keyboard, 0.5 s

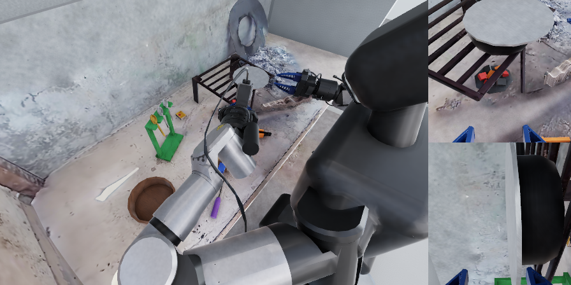R 287 537 719, -93 0 36, 0 100 0, 39. L 93 470 483, 21 37 90, 97 1 -22, 32. Camera 750, 0 82 57, 100 0 0

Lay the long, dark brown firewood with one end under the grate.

R> d5 r7 s2 z8
